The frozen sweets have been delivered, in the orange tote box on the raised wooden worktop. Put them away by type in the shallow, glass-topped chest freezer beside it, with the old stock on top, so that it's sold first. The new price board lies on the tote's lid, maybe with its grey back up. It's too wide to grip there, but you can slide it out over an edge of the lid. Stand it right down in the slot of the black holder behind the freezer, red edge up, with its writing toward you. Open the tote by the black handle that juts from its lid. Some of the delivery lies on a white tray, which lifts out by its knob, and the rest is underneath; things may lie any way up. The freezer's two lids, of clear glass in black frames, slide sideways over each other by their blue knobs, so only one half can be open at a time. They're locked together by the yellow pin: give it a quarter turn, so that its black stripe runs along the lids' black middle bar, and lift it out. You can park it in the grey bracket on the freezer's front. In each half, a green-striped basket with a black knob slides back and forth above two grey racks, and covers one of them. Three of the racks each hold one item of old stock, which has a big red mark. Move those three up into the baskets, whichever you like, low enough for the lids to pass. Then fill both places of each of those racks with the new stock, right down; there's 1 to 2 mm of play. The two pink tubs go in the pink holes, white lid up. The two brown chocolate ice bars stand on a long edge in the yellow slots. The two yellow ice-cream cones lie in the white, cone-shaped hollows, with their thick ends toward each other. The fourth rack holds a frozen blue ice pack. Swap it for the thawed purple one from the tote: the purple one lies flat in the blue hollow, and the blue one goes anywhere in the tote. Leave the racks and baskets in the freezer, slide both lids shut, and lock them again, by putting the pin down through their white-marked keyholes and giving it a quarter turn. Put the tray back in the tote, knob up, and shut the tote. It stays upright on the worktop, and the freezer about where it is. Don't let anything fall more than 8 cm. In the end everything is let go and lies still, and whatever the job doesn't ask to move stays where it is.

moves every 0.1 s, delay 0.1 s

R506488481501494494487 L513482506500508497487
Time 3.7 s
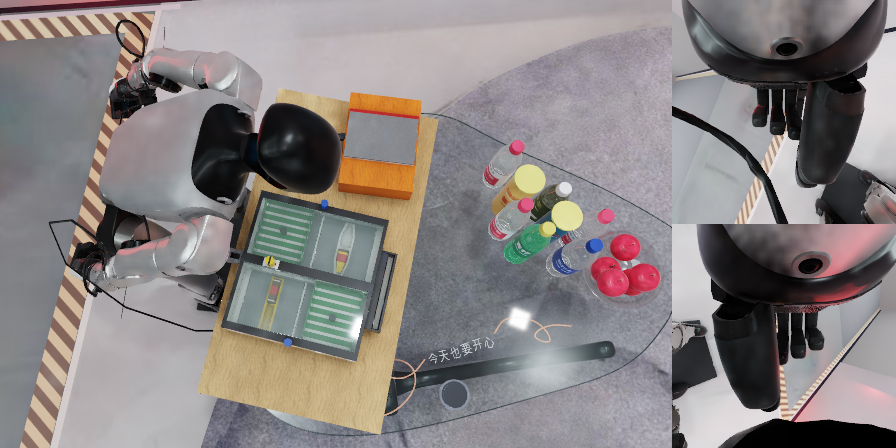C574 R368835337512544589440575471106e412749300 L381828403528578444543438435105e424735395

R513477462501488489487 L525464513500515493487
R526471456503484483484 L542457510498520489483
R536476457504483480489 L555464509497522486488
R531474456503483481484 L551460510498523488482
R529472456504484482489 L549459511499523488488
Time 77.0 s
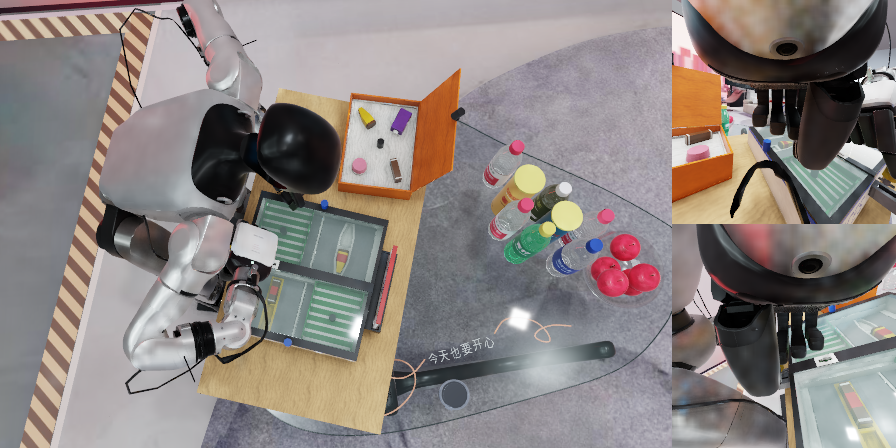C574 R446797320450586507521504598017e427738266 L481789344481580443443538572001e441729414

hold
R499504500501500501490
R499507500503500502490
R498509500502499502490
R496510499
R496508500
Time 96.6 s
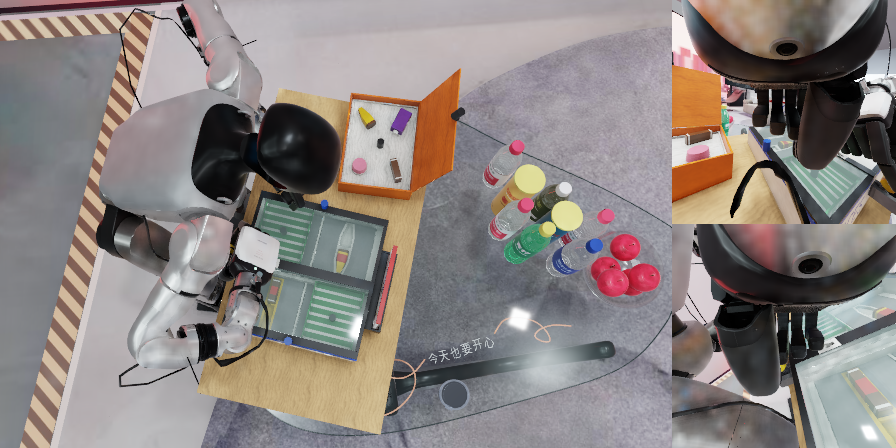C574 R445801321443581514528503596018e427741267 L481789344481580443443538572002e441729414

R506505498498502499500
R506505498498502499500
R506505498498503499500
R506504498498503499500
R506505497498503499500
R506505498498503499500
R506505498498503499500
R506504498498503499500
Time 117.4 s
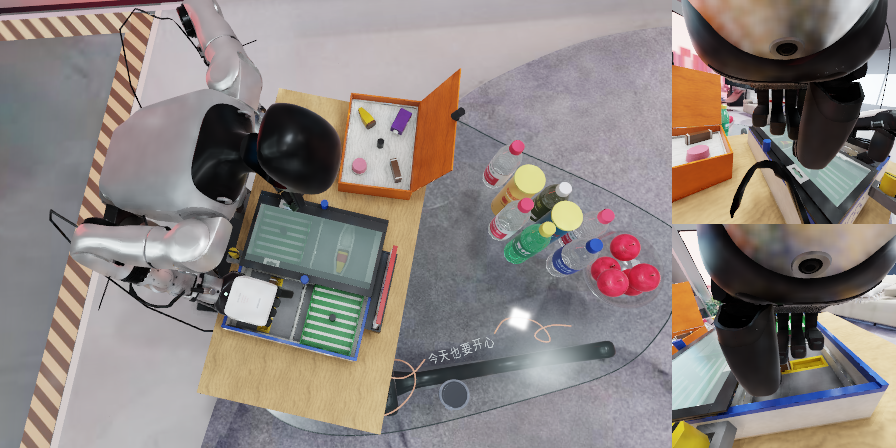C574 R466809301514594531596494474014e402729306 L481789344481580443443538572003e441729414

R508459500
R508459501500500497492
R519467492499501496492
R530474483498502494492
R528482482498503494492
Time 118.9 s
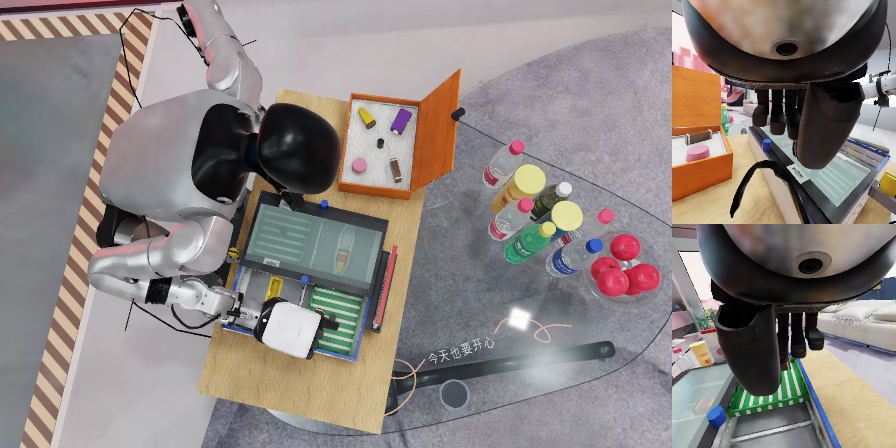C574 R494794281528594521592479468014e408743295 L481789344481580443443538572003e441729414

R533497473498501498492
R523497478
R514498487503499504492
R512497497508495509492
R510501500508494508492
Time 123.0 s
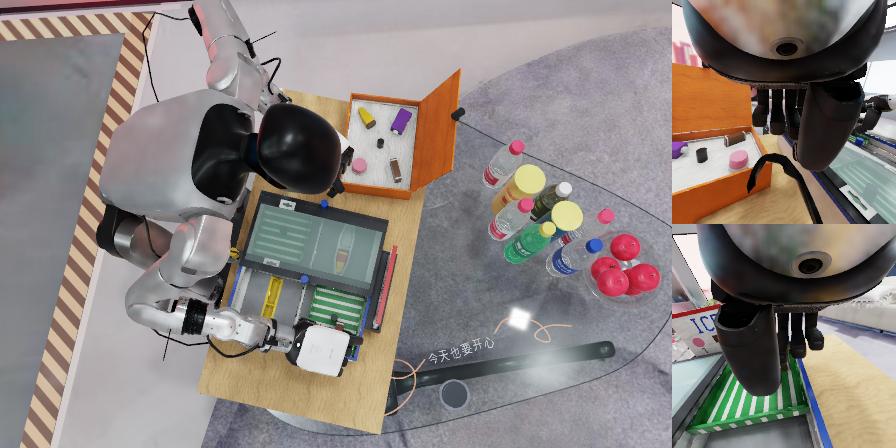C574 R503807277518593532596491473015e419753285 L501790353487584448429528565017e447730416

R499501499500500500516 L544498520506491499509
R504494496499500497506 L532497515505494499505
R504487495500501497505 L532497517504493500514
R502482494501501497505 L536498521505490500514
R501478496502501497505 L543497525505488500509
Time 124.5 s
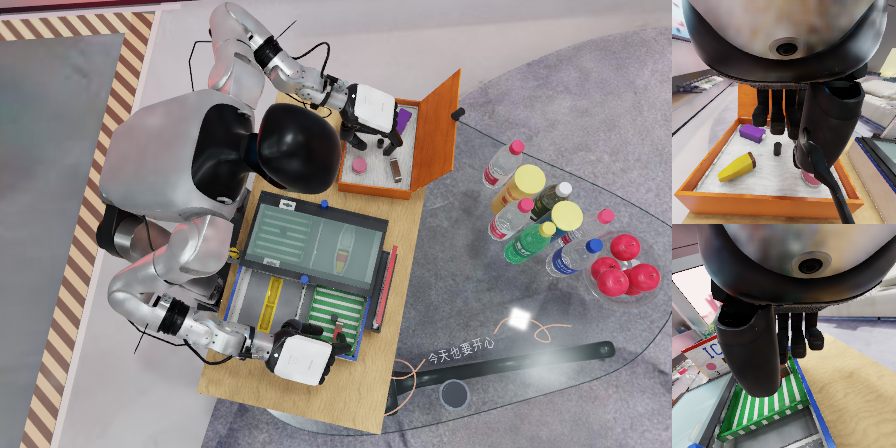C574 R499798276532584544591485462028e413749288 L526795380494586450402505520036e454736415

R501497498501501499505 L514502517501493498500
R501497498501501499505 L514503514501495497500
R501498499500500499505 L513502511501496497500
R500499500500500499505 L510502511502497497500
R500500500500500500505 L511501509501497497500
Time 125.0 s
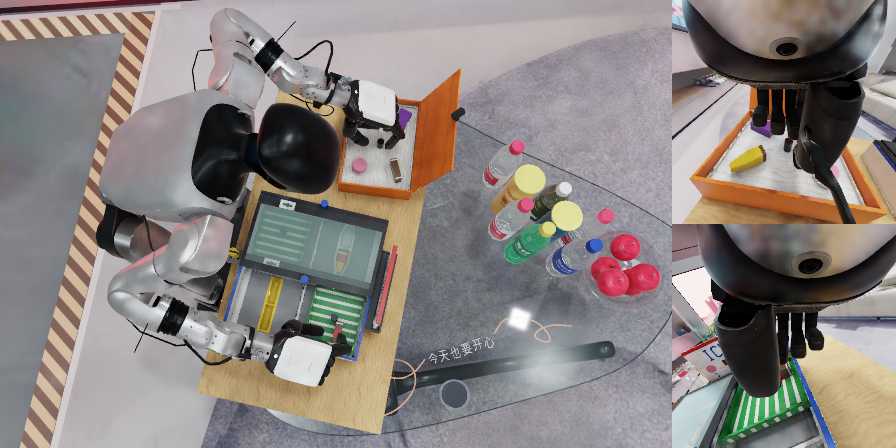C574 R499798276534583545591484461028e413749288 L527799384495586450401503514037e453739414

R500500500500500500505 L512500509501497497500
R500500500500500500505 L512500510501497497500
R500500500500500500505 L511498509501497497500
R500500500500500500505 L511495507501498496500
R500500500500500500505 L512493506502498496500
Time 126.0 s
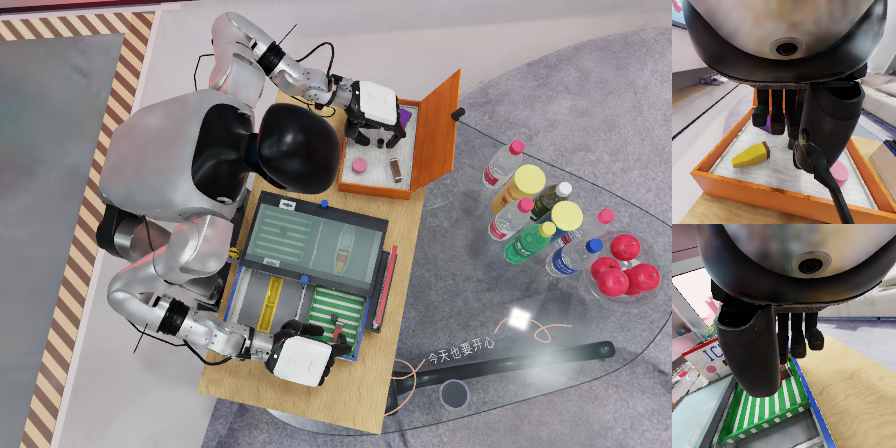C574 R499798276534583545591484461028e413748288 L529801386498586450401504511037e454740413

R500500500500500500505 L504497503
R500500500500500500505 L503498502
R500500500500500500505
R500500500500500500505
R500500500500500500505
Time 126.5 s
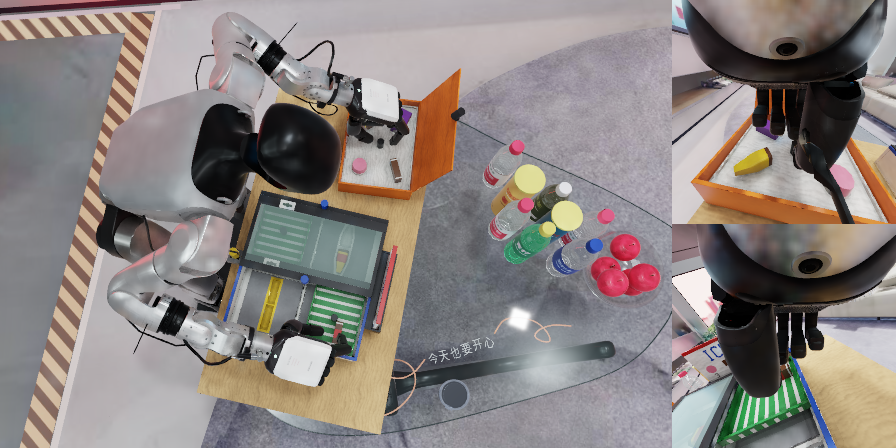C574 R499798276534583545591484461028e413748288 L530800387499587450401505511037e454741413

R500500500500500500505
R500500500500500500505 L500506500
R500500500500500500505 L500512500
R500500500500500500505 L499518500
R500500500500500500505 L497521499
R500500500500500500505 L497514499
R500500500500500500505 L496508499
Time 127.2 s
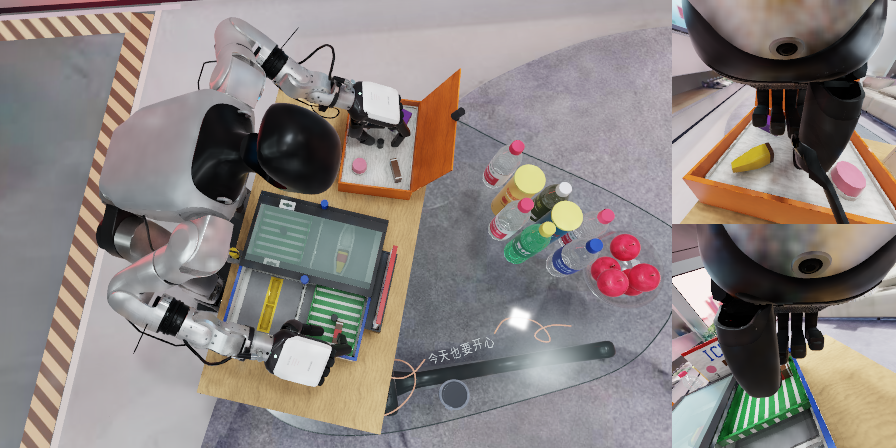C574 R499798276534583545591484461028e413748288 L531805387500587450401506510037e455743412

R500500500500500500505 L496504498501501501460
R500500500500500500505 L497503498500501501460
R500500500500500500505 L497503498500501501488
R500500500500500500505 L497502498500500501490
R500500500500500500505 L497502498500500501490
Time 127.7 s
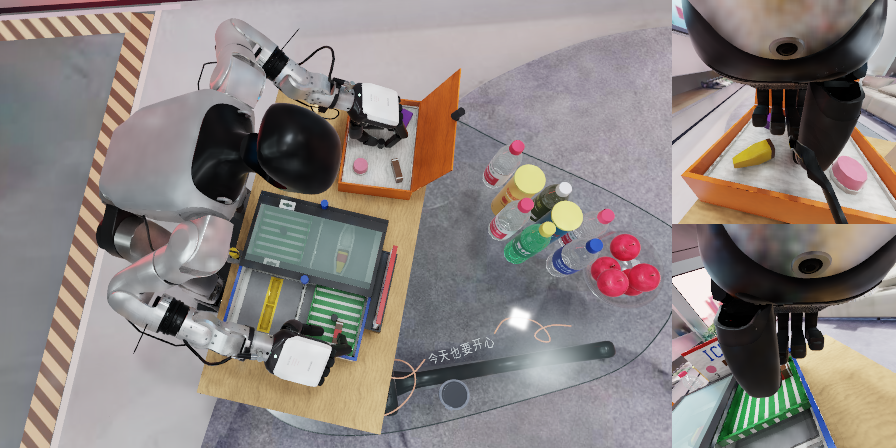C574 R499798275534583545591484461028e413748288 L531806387500587451401506511015e455743412

R500500500500500500505 L497502498500500501490
R500500500500500500505 L497493498
R500500500500500500505 L498484499
R500500500500500500505 L499476499
L501473499
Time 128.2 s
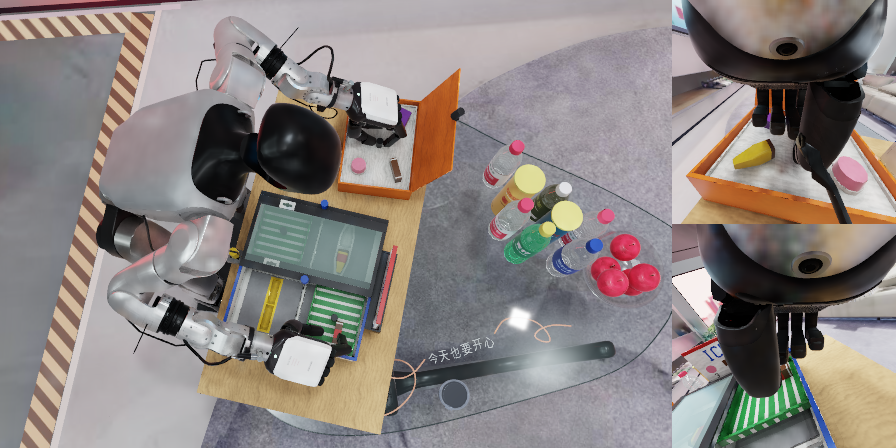C574 R499798275534583545591484461028e413748288 L529802387499587451401505511015e454741413

L502472499
L502471499
L501469501
L503465504
L493473511500500496490
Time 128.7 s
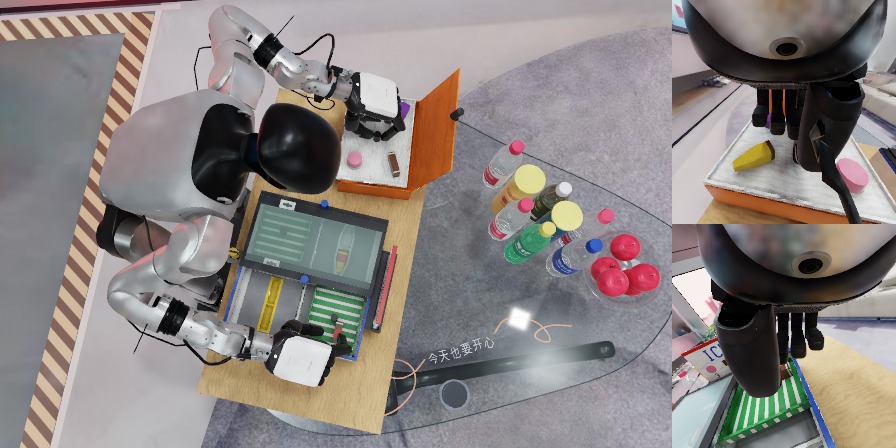C574 R499798275534583544591484461028e413748288 L527792387496587451401502511015e451735415

L483482518500500496490
L477488521500500495490
L489488513500501494490
L487489512500501494490
L480492514500500496490
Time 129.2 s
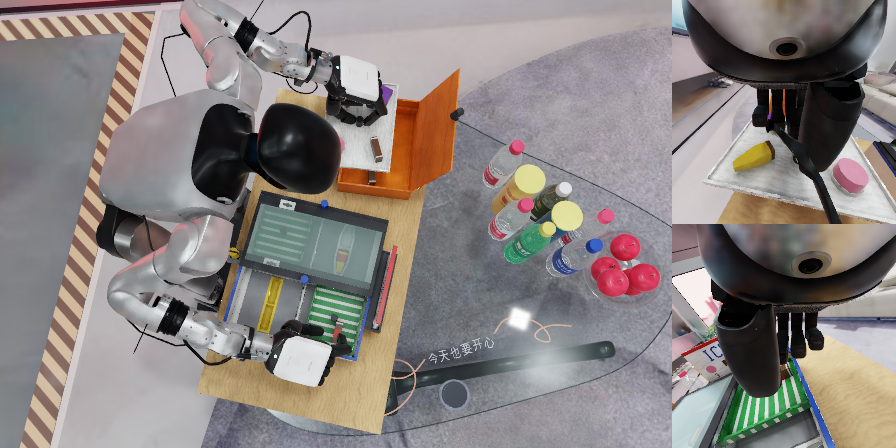C574 R499798275534583544591484461029e413748288 L517789394498587450401504511015e439726414

L470495519
L482494513501500497490
L480492505500501496490
L473491501500501496490
L463491499
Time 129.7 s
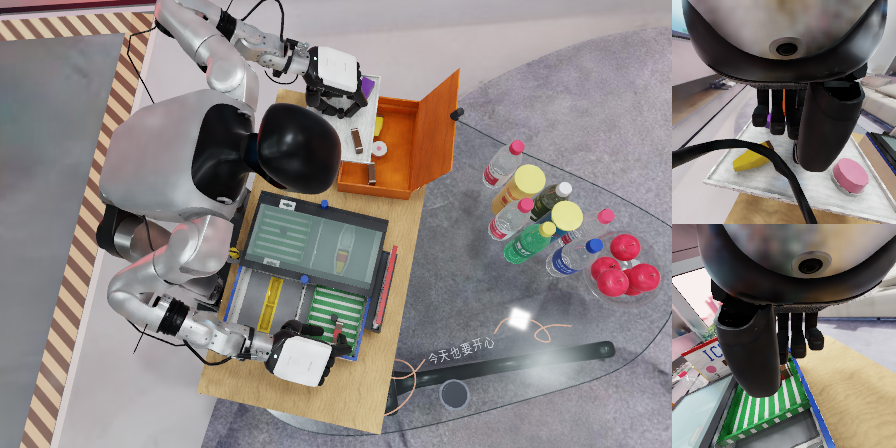C574 R499798275534583544591484461029e413748288 L503788399499587451401504510015e431718409

L475493498
L476492490
L473491485
L465490481
L476492484
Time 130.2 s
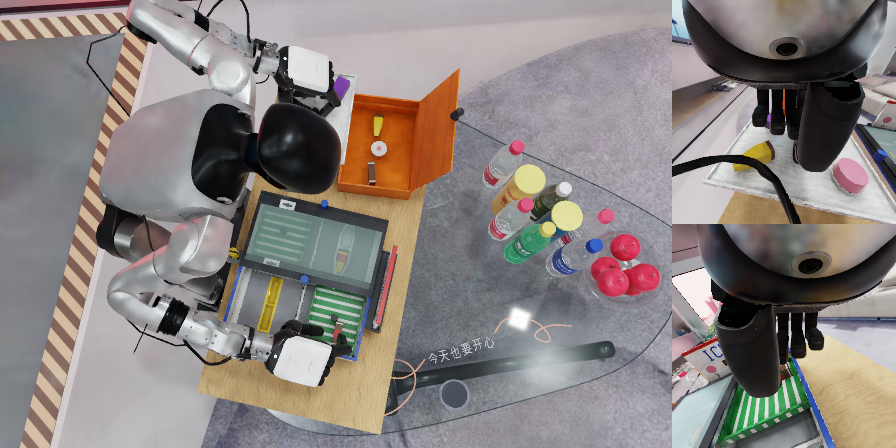C574 R499798275534583544591484461029e413748288 L490785395499588452401505512015e423711402

L483506487
L487520490498500499490
L489532495
L491537499
L493538502499497502490
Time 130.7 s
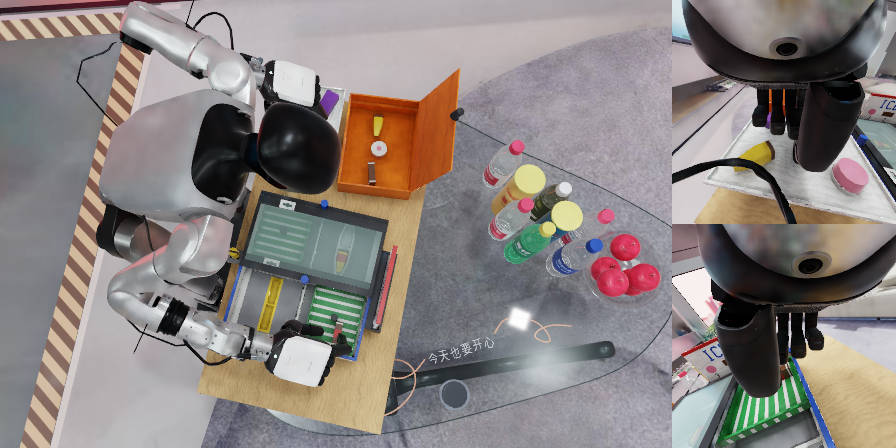C574 R499798275534583544591484461029e413748288 L486793390500587451401508515015e421715399

L492536503499497502490
L491527503499497503490
L492522501500498502490
L494518501e500514496
L495517501
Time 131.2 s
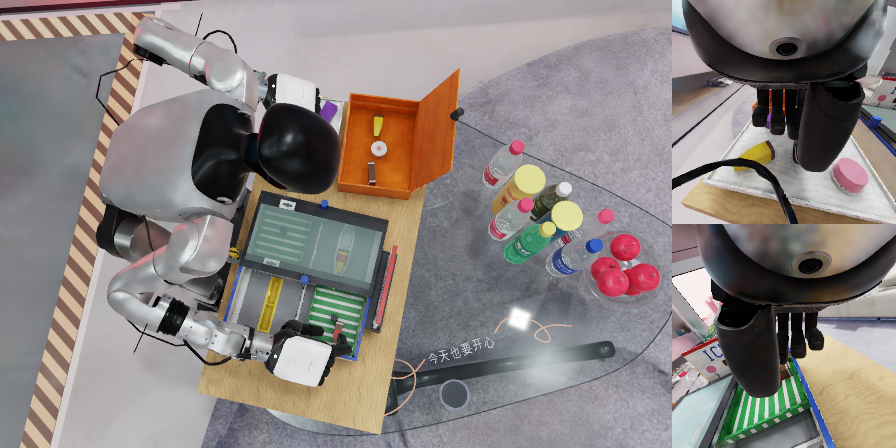C574 R499798275534583544591484461029e413748288 L486806391500587451401507513015e422726400

L494515501
L494509501
L495507499
L495507498
L496508498
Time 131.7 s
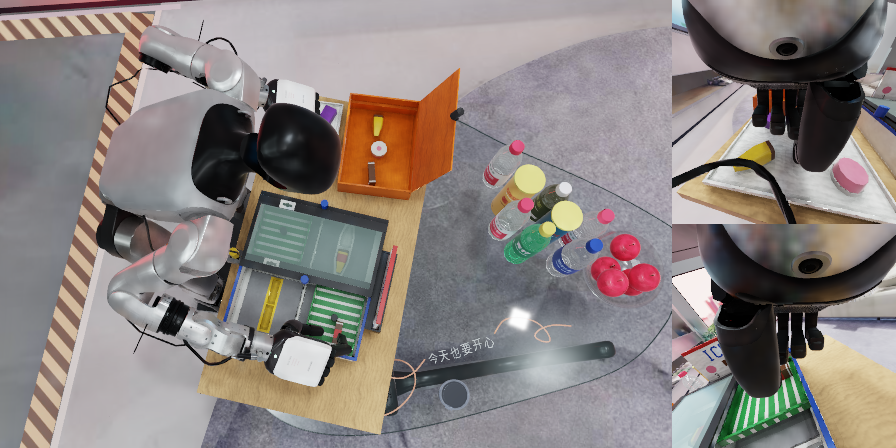C574 R499798275534583544591484461029e413748288 L485811391499587452401506513015e423730399

L496508499
L496508499
L495505499
L495503499
L495502499
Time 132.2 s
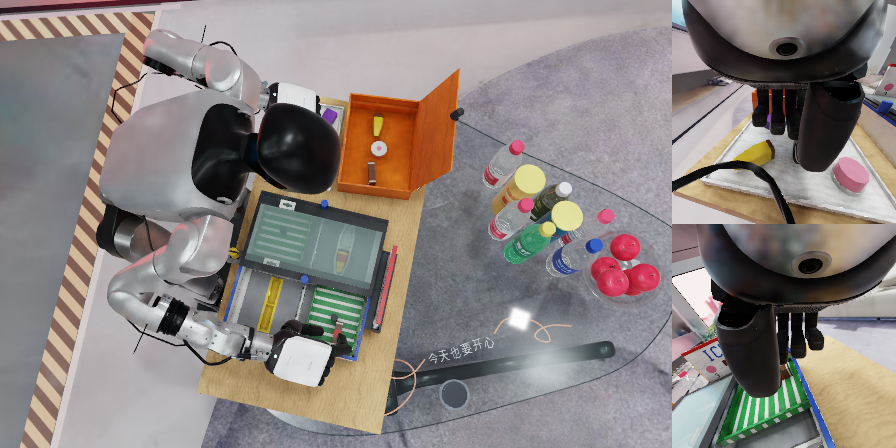C574 R499798275534583544591484461029e413748288 L486813391500587451401507513015e424732399

L495502499
L495502499
L495502499
L495502499
L495502499
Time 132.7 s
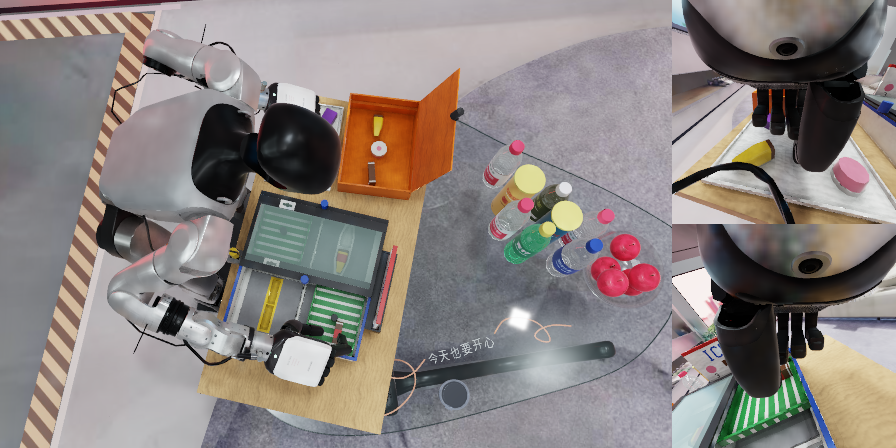C574 R499798275534583544591484461029e413748288 L486813391501587451401508513015e424733399

L495501499
L496501499
L496501500
L497501500
L497501500
L498501500
L498501500
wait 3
L499501500500500500530
L499501500500500500530
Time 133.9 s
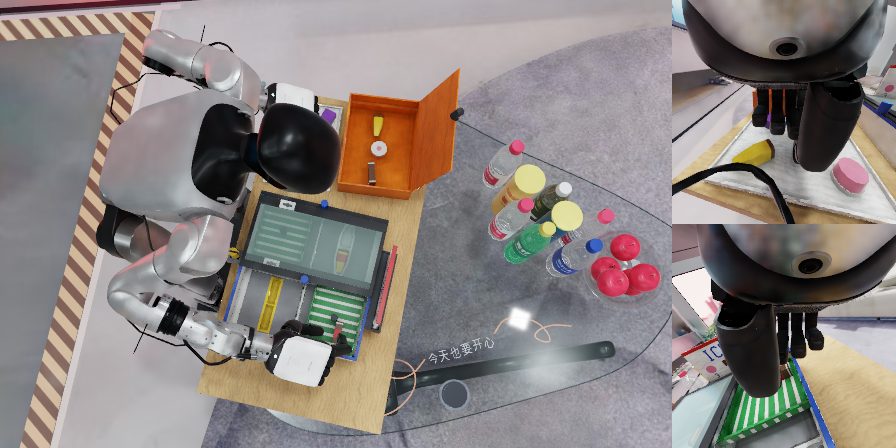C574 R499798275534583544591484461029e413748288 L485813391500587450401507512017e424732399

L499501500500500500518
L505497502500500498507
L505497502500500498505
L505497502
L504498502
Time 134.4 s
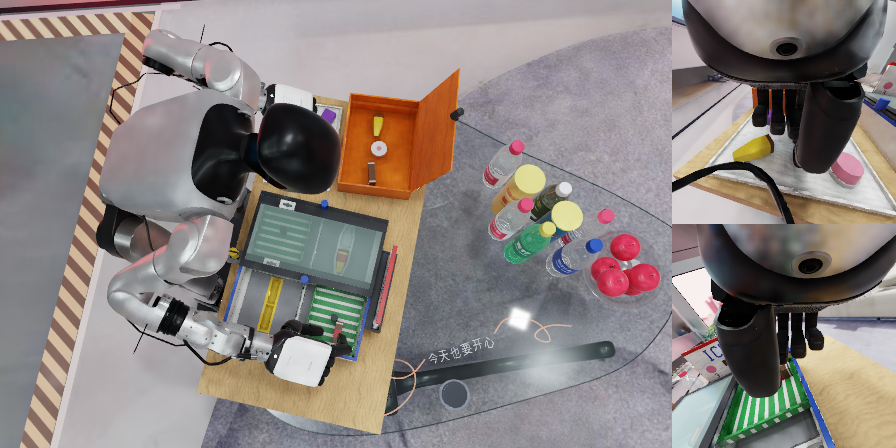C574 R499798275534583544591484461029e413748288 L483814390498587450401505512032e424731399

L504485502
L504474501
L506464499
L506464498
L515464495
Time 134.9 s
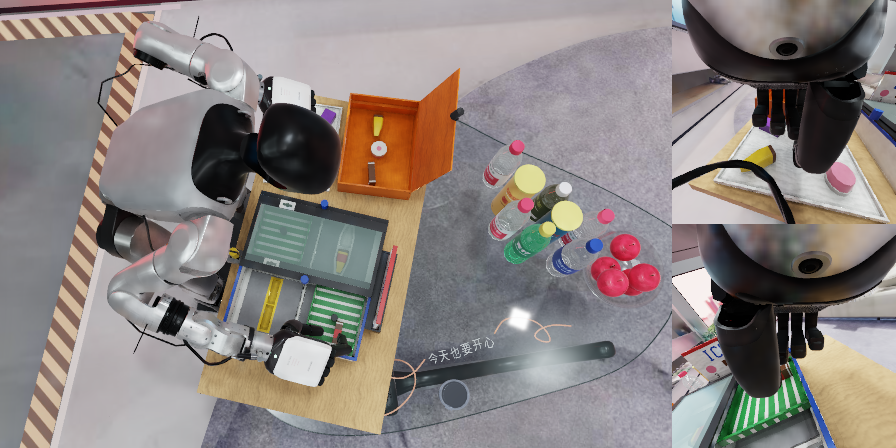C574 R499798275534583544591484461029e413748288 L483804392498587451401505512032e422726399

L521466492
L533477488498501497500
L539488486497501497500
L541496485497501497500
L527497491
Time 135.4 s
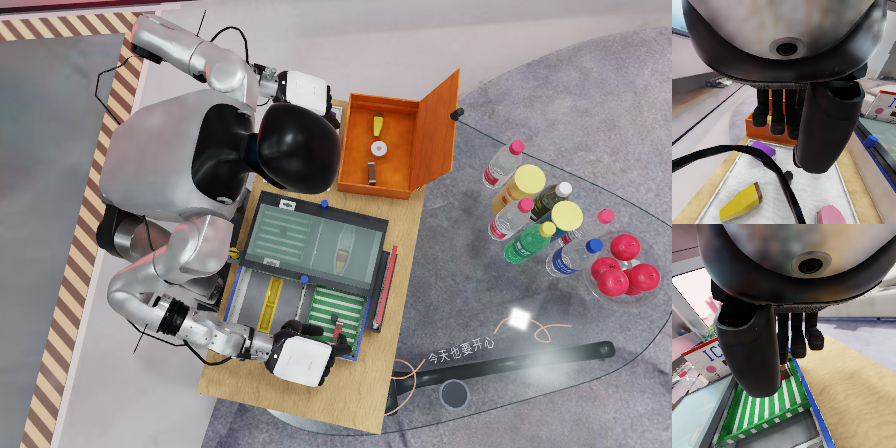C574 R499798275534583544591484461029e413748288 L495796387500585448401508513032e423725400

L527498491498500499496
L532498488498501499500
L541497484497501498500
L527497490
L525497489
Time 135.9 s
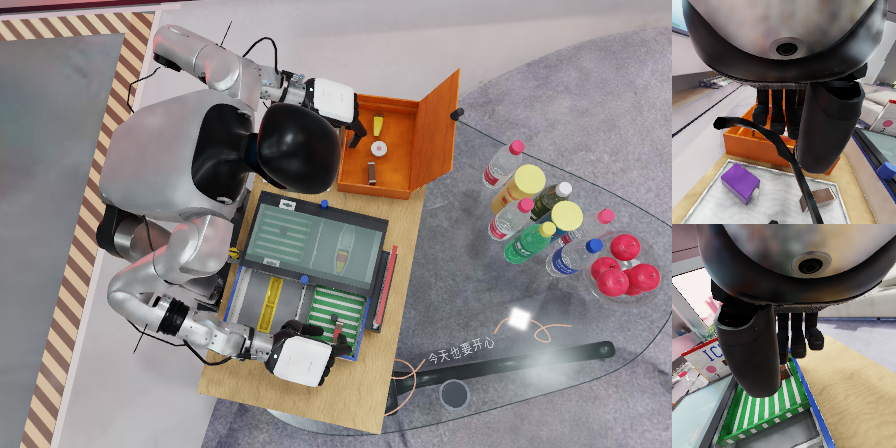C574 R499798275534583544591484461029e413748288 L509796383501584445401510513032e430736403

L531496485
L540494481499500499500
L526495489
L520492489503496505500
L522487483507493510500
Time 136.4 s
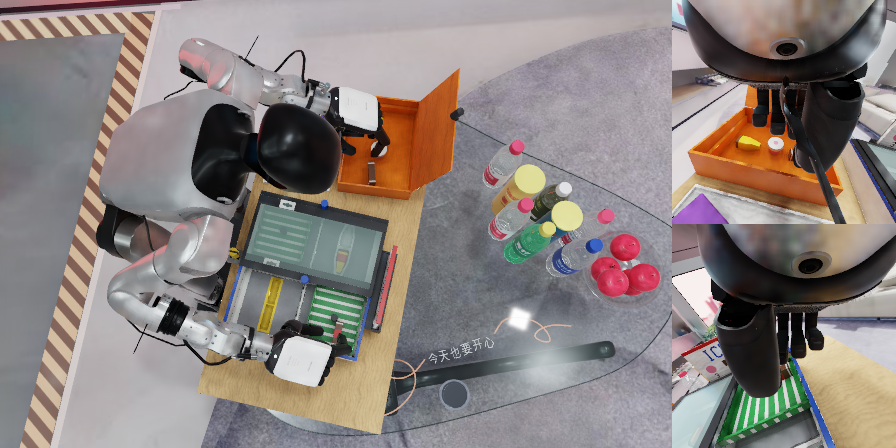C574 R499798275534583544591484461029e413748288 L519797377498583444401505511032e440747402

L522493482508491509500
L511507491508490509500
L502517498506494505500
L503516500504498502500
L504512500
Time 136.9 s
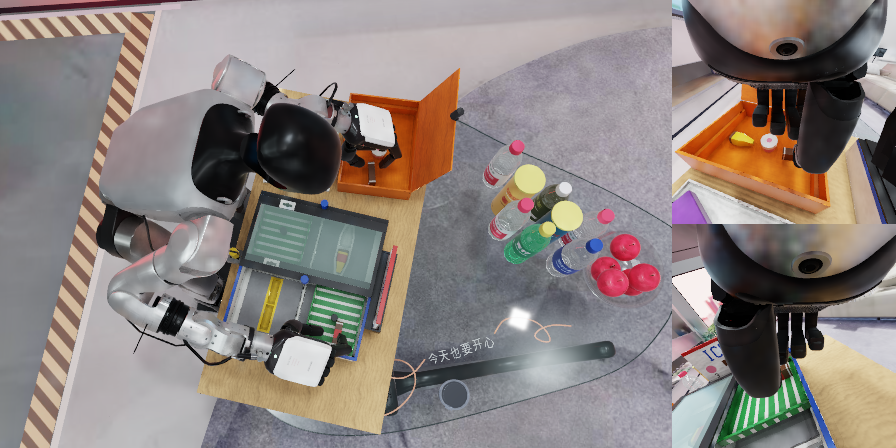C574 R499798275534583544591484461029e413748288 L523801372491587451400490501032e452756397

L508507498500500496500
L508504495499501496500
L508502496499501496500
L508501496500501497500
L508501497500500497500
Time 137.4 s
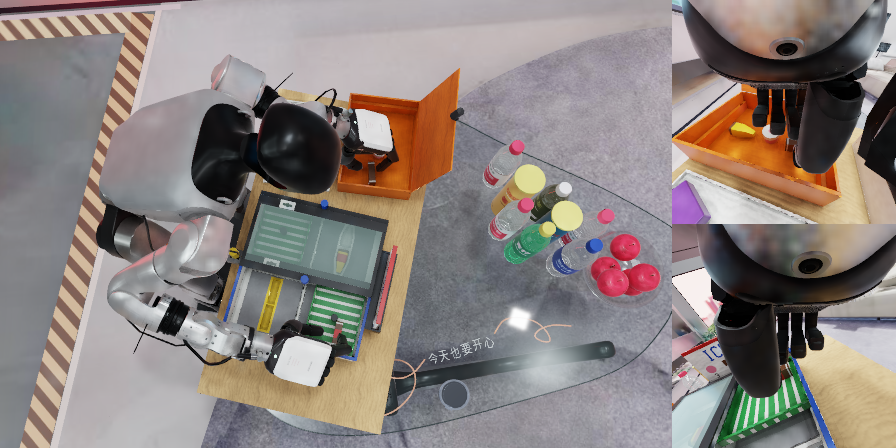C574 R499798275534583544591484461029e413748288 L523806372491587451400490501032e451757396

L509501497500500496500
L509498496500501496500
L509495495500502496500
L508493496500501496500
L508492496500501496500
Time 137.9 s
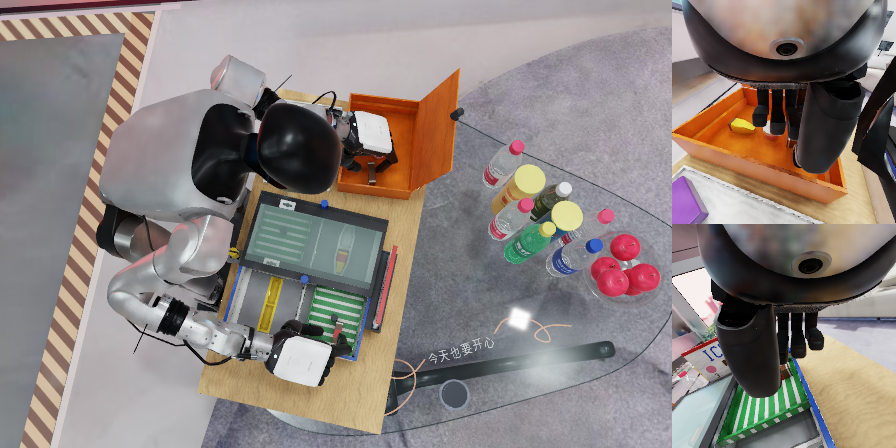C574 R499798275534583544591484461029e413748288 L523808373491587452400490500032e451757396

L508492496500501496500
L508492495500501496500
L508493497500501497500
L506495497
L503497499
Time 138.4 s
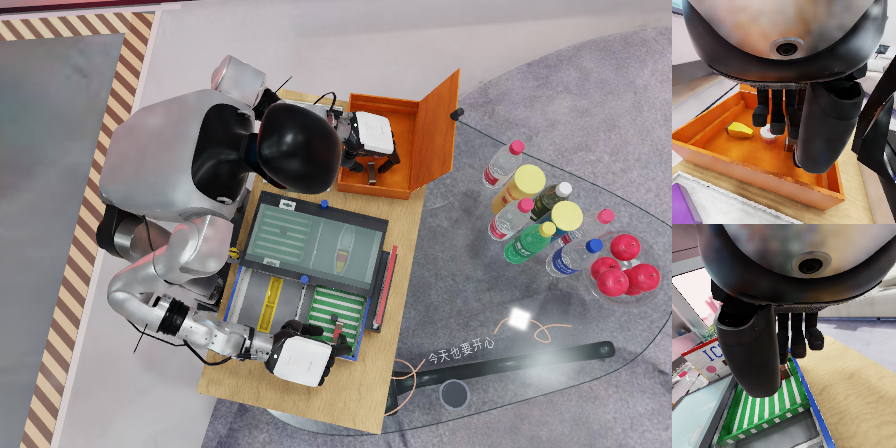C574 R499798275534583544591484461029e413748288 L524807372493587451400493501032e451757395

hold
hold
hold
hold
L501507500
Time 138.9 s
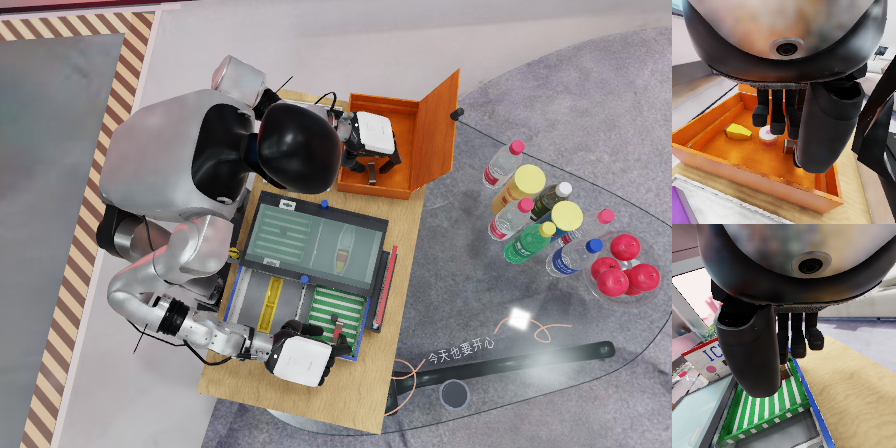C574 R499798275534583544591484461030e413748288 L525807372493587451400493501032e451758395

L501514500
L501519499499499500500
L498522498
L499514498
L499508499
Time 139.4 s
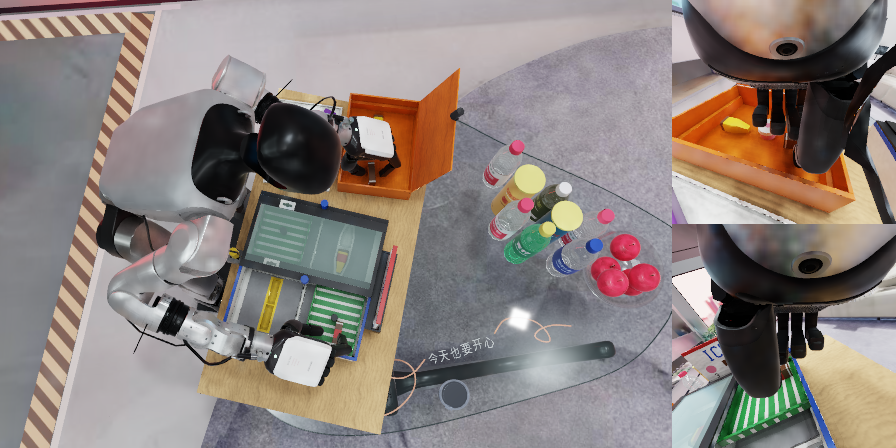C574 R499798275534583544591484461030e413748288 L525813372494587452400493501032e451758394

L500502499500499500467
L499502499499499500467
L499502499500499500491
L499501499500500500491
L498502499500500500491
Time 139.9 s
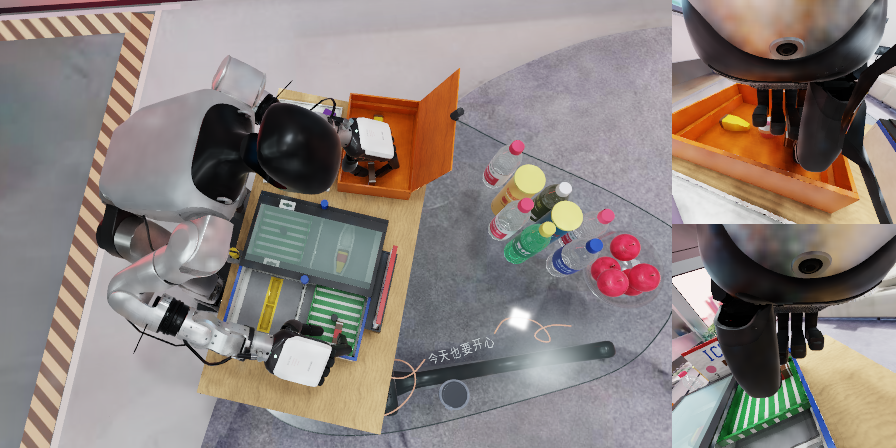C574 R499798275534583544591484461030e413748288 L525813371494587451400494500014e451758394

L499489499
L499476500
L500465499
L501461500
L500461498500501499491
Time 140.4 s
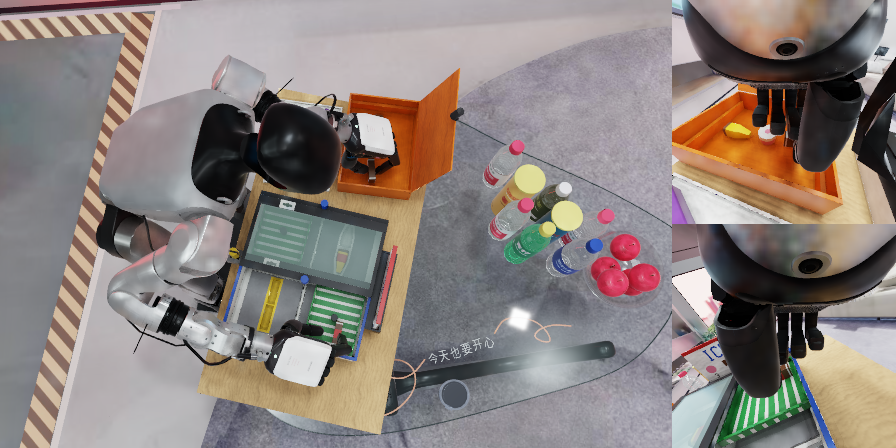C574 R499798275534583544591484461030e413748288 L525804371494587451400493500014e452758395

L499461496500503500491
L496470486500511499491
L493481477501518499491
L489491471501522500491
L487495468501523501491
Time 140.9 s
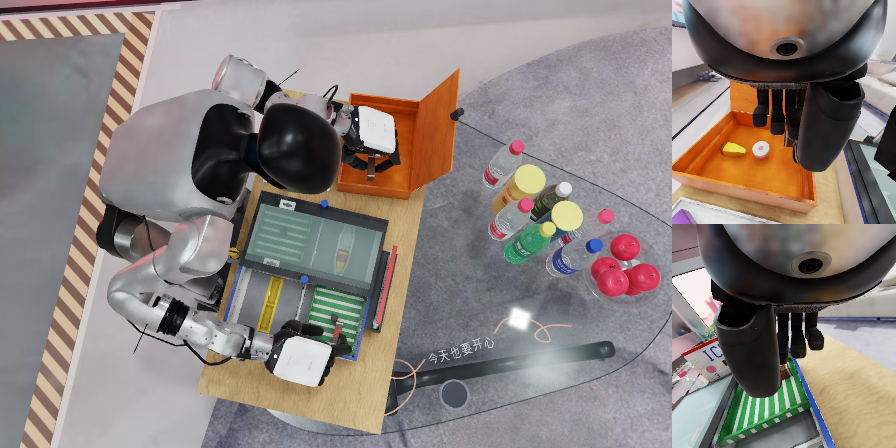C574 R499798275534583544591484461030e413748288 L523793365486588454402494518014e456756399

L487495467501524501491
L487495467501524501491
L486496467501524501491
L485496467500524502491
L484496468500524501491
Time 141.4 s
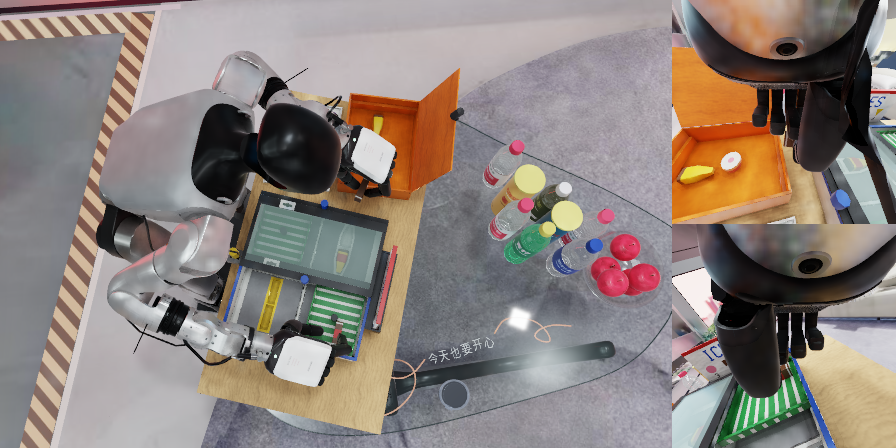C574 R499798275534583544591484461030e413748288 L518791350471589464414492551014e461755401

L483497469500524501491
L481498470500524502491
L480499470501524502491
L478500472500524502491
L476501472500524502491
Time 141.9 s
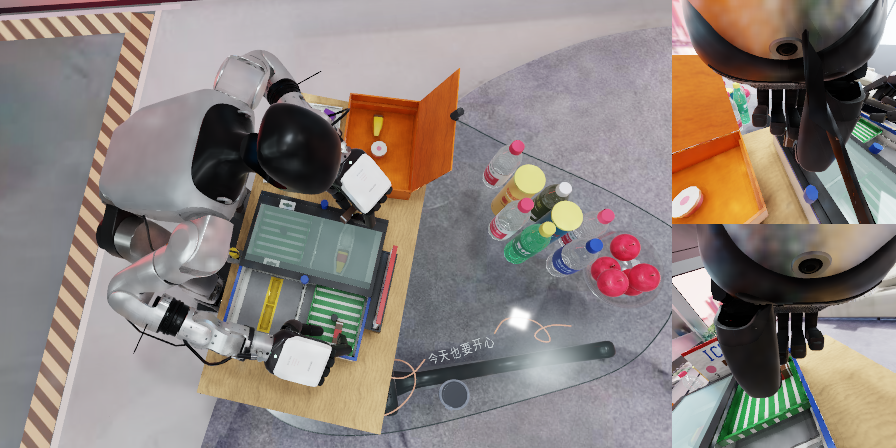C574 R499798275534583544591484461030e413748288 L511790336460589477438492578014e469754401

L474502473499524503491e512503492
L473502472499524503491
L473503475499523503491
L476502478499520502491
L479502482498516503491
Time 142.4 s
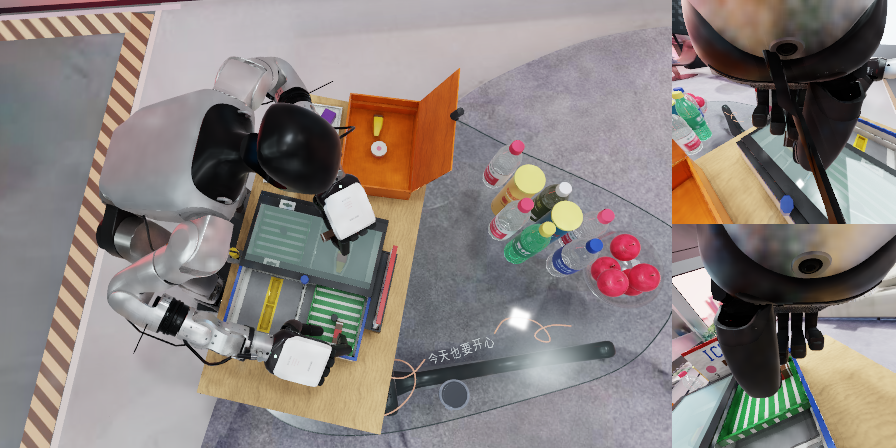C574 R499798275534583544591484461030e413748288 L501791325454588492468491594014e474755398

L486503488498510502491
L491505491498506502491
L495507494498503501491
L498509496
L499506497
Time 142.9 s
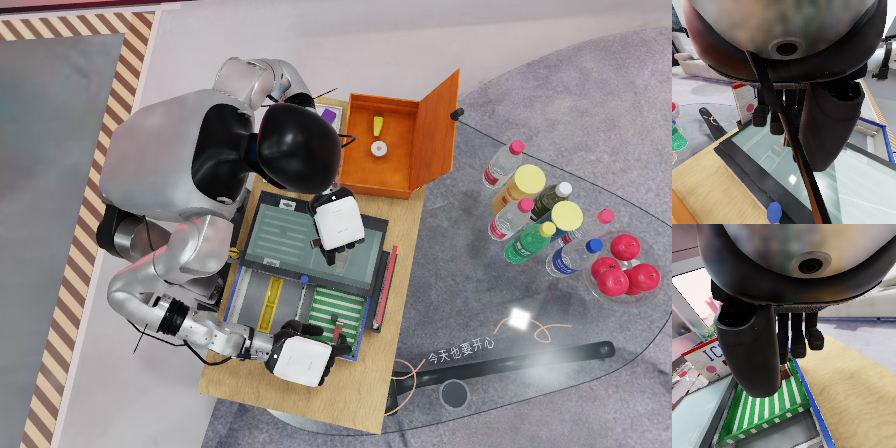C574 R499798275534583544591484461030e413748288 L498794322452588496477492597014e476755397

L499506498
L499505498
L498506497
L498506497
L499507498
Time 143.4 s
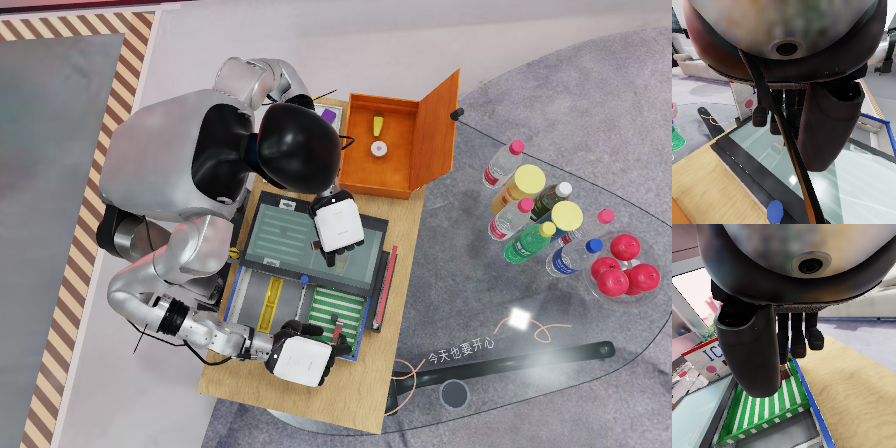C574 R499798275534583544591484461030e413748288 L498798322452588496477492597014e475756397

L499504498
L498503499
L498502500
L498502500
L498502501
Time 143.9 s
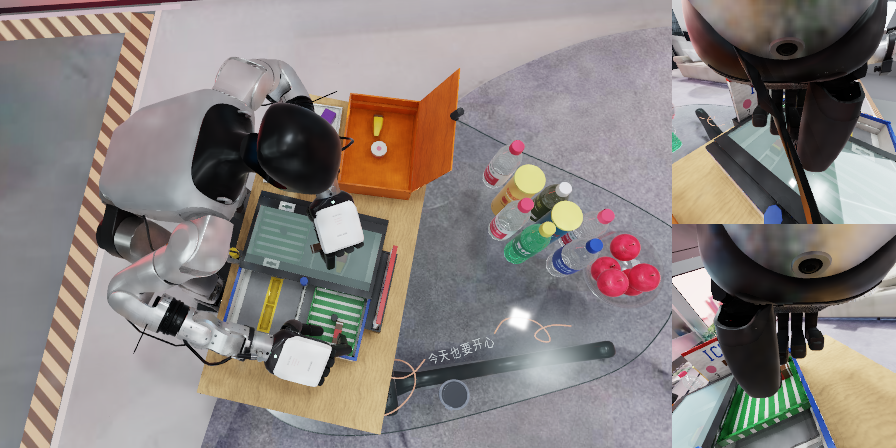C574 R499798275534583544591484461030e413748288 L498798321453588494477494597014e475756397

L498502501
L498502501
L499502501
L499501502
L499501502
L499501502
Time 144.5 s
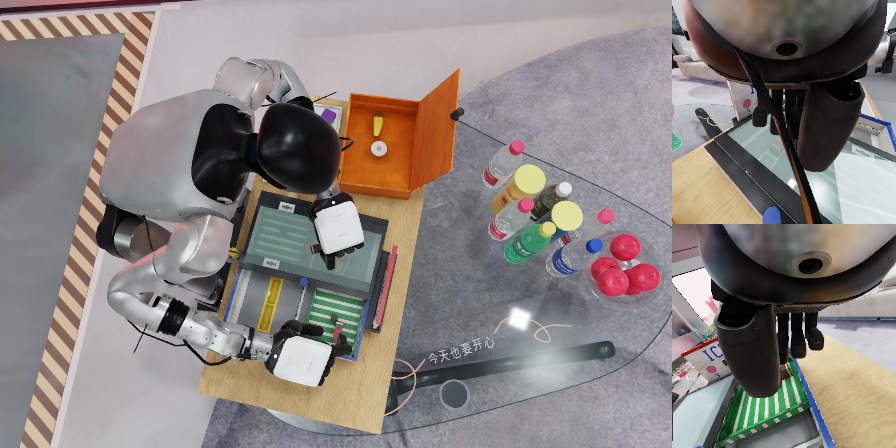C574 R499798275534583544591484461030e413748288 L498798321452588494477494597014e475756396

L499501502
L499501502
L499501502
R500497511499492499500 L499501501501500501527
R501494522498484498500 L499501501501500501527
R501492529497479497500 L493490499501503501515
R500492530497479496500 L489475494498507499506
R499492530497479497500 L476474490497514500505
